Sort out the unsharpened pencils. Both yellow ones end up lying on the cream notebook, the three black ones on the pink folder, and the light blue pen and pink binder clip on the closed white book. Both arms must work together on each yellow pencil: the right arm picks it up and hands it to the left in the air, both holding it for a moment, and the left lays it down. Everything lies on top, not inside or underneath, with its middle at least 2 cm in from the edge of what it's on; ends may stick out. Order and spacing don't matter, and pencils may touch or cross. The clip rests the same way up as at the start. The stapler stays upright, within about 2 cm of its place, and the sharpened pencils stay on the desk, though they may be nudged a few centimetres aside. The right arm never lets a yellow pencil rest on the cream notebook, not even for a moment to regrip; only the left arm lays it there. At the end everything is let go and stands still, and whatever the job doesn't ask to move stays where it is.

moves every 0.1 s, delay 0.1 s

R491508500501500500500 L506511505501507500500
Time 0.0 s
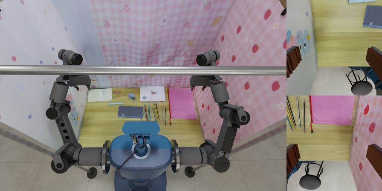C556 R593702396502600500600498502068 L400702395501600502600499501068

R483513499503500500500 L516524509501515499500
R472523499505500501500 L524538514501524498494
R463530500507500501500 L529547518502530498494
R460534500507500500500 L531552519502532498492
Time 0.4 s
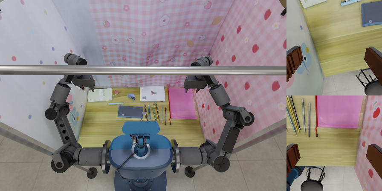C556 R580712396501600507600499501068 L408714402504600506595498469064

R458535500507500500500 L532553519502533498494
R457535500507499500500 L533554519502533498493
R458535500507500500500 L532554519503532498494
R458535500507500501500 L533554519503532498493
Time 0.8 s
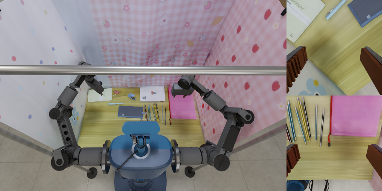C556 R561728396501599517600499500068 L420736411510599508568499427054

R457535500507499500500 L533554518502533498494
R457535500507500500500 L534554518502533498493
R456535500507500500500 L534554518502532498494
R459533500507499500500 L532553514501527499494
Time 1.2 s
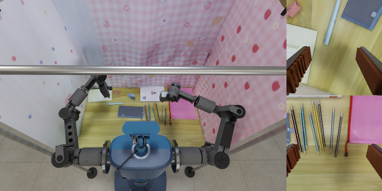C556 R542744396500596526600500500068 L433757421515599507524503403045

R462530501507499500500 L530550510501523499495
R472522501505500500500 L524540504500513499500
R481515500503500500500 L517530498499503499500
R492506501 L510517496
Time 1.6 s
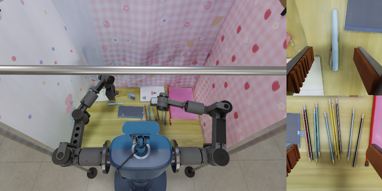C556 R529755395499594533600500501068 L441773425517598506504505400042

L505507496
R502498502 L504503496
R502498502 L504503497
R501498501 L504504497
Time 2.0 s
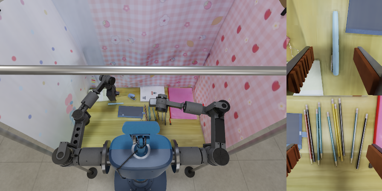C556 R528755395499594533600500501068 L441774425517598505504505400042

L504504496
L503502497
hold
hold
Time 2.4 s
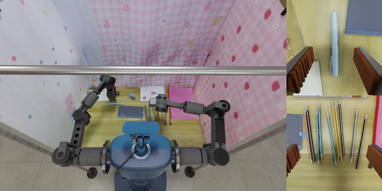C556 R528755395499594534600500501068 L441775424517598505504504400042

L499512500501500500494
L498524501501499500494
L497531501502499500491
L498535501502499500492
L498532501501499500494
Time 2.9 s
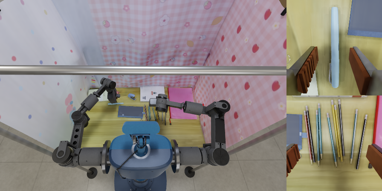C556 R528755395499594534600500501068 L441787424517598508505507400031

L502527500
L503520500
L504514499
L502507500501500500473
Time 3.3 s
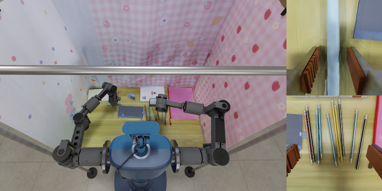C556 R528755395499594534600500501068 L442796425517598508506507400027

L501502500500500500473
L500500500500500500488
L501500499500500500488
L500500499500500500488
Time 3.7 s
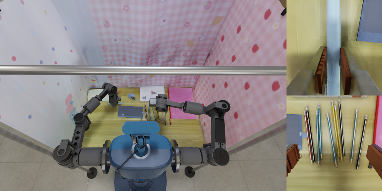C556 R528755395499594534600500501068 L442797425517598509505508400013

hold
hold
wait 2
R488501505503501507495 L500489500
R476503511505502514495 L500479500
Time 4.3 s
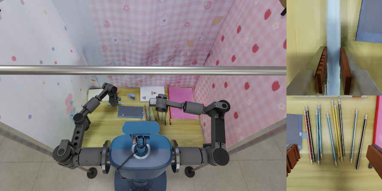C556 R526755396496593535600505500065 L442796425517598509506508400013

R462505518507503522490 L504469501499496498490
R451505523510505528491 L509463500497492495490
R447506525511505530488 L519470500495484489490
R446507525511505531490 L527479501492478485490
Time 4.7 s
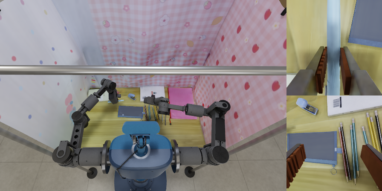C556 R507756406464579549590543496050 L447782425524597507520502402013

R449507523511505530488 L528484501491476484490
R452506521511504527491 L527487501491476484490
R463506515508502520493 L525488503490477484490
R474505509505501513495 L524488504488477484490
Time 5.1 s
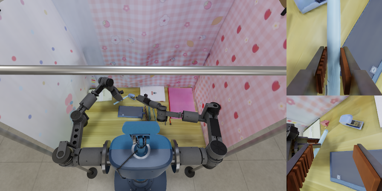C556 R487759415441552562566575499037 L458776425545589506552480417013

R487502505502501507500 L524488505487477484490
R496501500 L523487506487477485490
L520487507486478485490
L518488508485479484490
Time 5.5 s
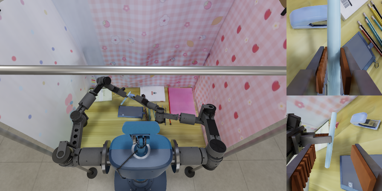C556 R484759416439547563561579500035 L468770428562578508568451446013

L517488510485479484490
L517488510484479485490
L514489509485480486490
L513490509486482486490
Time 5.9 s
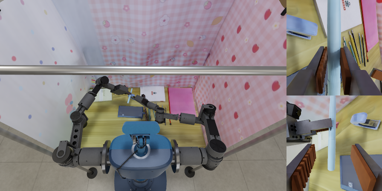C556 R484759416439547563561579500035 L475765433575564514566427482013

L509493507490487490490
L506495505493491493490
L503497502497496497490
hold
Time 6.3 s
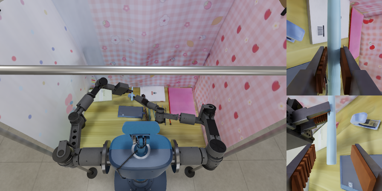C556 R484759416439547563561579500035 L478763435580557519558418500013

hold
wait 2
R494503505
R488506510
R487507511501500500493
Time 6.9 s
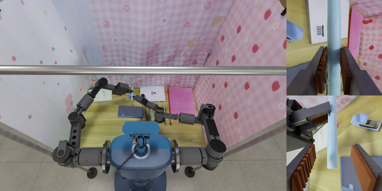C556 R482760418439547564561579500035 L478763434580557519558418500013

R486508512501500499493
R488508510500500499495
R490506508
R495503504500499500472
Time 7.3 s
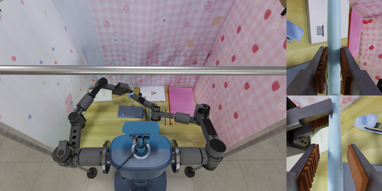C556 R477763423440547564562579500027 L478763434580557519558418500013

R499501500500499500473
R500500500500500500486
R500500500500500500487
R500500500500500500487
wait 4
L500500500500500500514
L500500500500500500513
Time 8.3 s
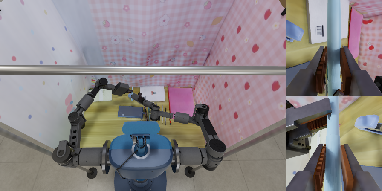C556 R477764423439547564562579500014 L478763435580557519558418500021

hold
hold
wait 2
L490493499
L480487496
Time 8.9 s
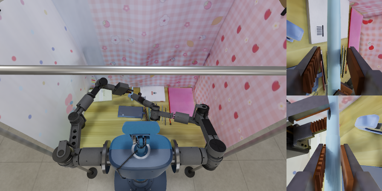C556 R477764423439547564562579500014 L477762434580557518558418500027

R512504504501497495490 L464491501507502507504
R525507507502495491490 L454498507513504514500
R542511513504493485490 L455510513517505519508
R552514516505489480490 L461520517520505522506
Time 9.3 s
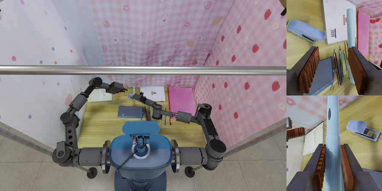C556 R486766425441553560572569510014 L460761436570567525571432484035

R558516519505489479490 L465523518521506523508
R559516519505490479490 L464523519521506523507
R559516518505490479490 L464523518520506523509
R559515518505489479490 L464523518521506523507
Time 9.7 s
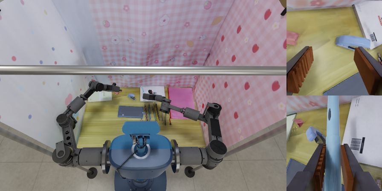C556 R510774433450566556587540530014 L444771444547578542587469461048

R560516519505489479490 L470527518518506520506
R559516519505489479490 L475531518516505518505
R551518516505491481490 L488528513509503510500
R544520513504492484490 L500523508502501503500
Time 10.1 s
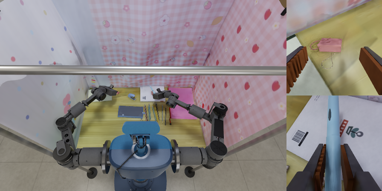C556 R534781441463575555588509547014 L434784451531577556587501451054

R525525507502496491490 L502512504
R509528503500500497490 L501502501
R501523500
R501517500
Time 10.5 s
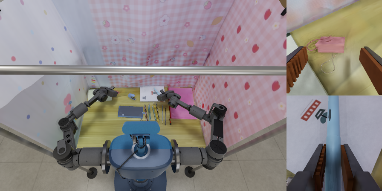C556 R541791443468577555586500550013 L435786452531577556587500451054

R500508500
R499503499
hold
hold
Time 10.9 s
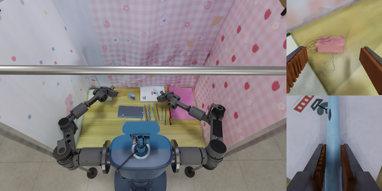C556 R541793443468577555586500550013 L435786452531577556587500451054

hold
hold
hold
hold
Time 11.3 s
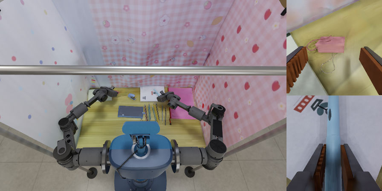C556 R541793443468577555586500550013 L435786452531577556587501451054

hold
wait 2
R500500500500500500514 L503506508
R500500500500500500513 L505512516
R501487499 L507516513
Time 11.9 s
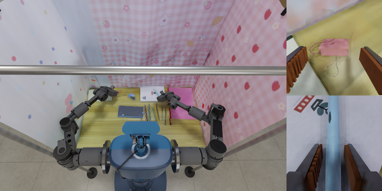C556 R541793443468577555586500550027 L435788456530576557587502451054

R501476498 L506519510
R504473486495505499500 L503517505
R506474473490510499500 L502514501
R508484460486513497495 L501507500500499499474
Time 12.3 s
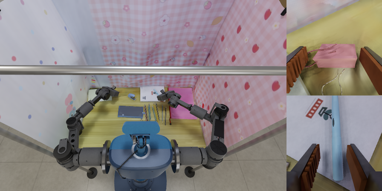C556 R542783437472581551590503544027 L436795458530577557587501451054

R510494451483516496495 L500502499500499500474
R510498446482518496495 L500500500500500500488
R510498443481519496500 L500500500500500500488
R510497441480518496495 L501500500500500500488
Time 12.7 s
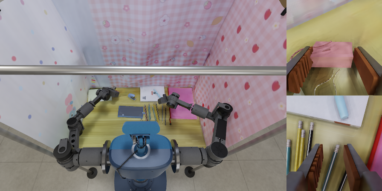C556 R547782414489594532599506516019 L437796458531576557588501452042

R510497441480518496500
R510503448482517496500
R509510456483516496500
R506516478490509498500
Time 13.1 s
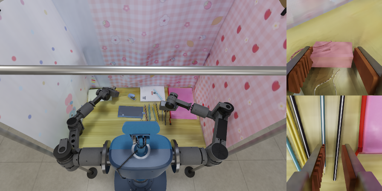C556 R551783391500600506599501488016 L437796458531576557588501452042

R502520499497502500500
R501512503
R500503500
hold
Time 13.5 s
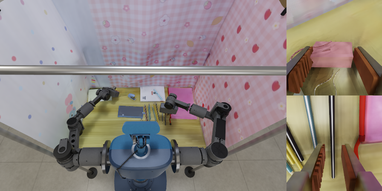C556 R552788391500600503599500486016 L437796458531576557588501452041

hold
L500488500
L500477500
L515472501503503501490
L532473500505505501490
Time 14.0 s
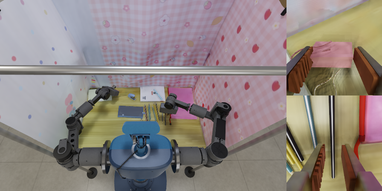C556 R552788391500600503599500486016 L439789458531576558587502451041

L549483499507507502490
L559493499509509503490
L564498494509510502490
L563498491508509501490
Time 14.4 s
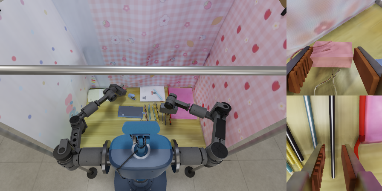C556 R552788391500600503599500486016 L463783457536570562580511441041

L562498488507509500490
L562497486508510500490
L561497483508510499490
L560498480507509498490
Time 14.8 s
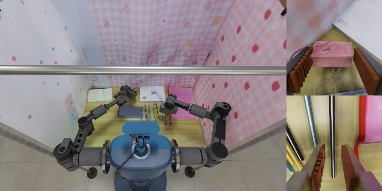C556 R552788391500600503599500486016 L489782452545562564571518432041

L557499479506509499490
L554500479506509499490
L536510485504505499490
L519521492502503499490
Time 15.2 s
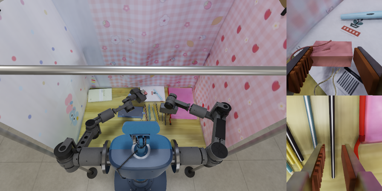C556 R552788391500600503599500486016 L510784444553556564564523426041

L507520497
L503515498
L500508500
L501502499
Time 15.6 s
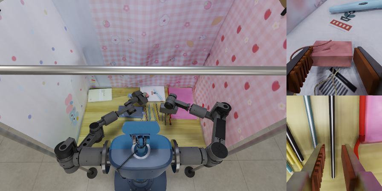C556 R552788391500600503599500486016 L511791444554556563563524426041

hold
hold
R500510504 L500501500500500500514
R500520508500499500500 L500500500500500500513
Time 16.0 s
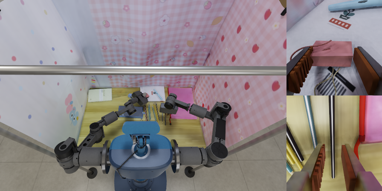C556 R552789392500600503599500486016 L511790444554556563563523426050

R500520506 L498487499498499500500
R500517504 L495476498496498499500
R500514503 L483472493488493496495
R500511502 L473474487479488494495
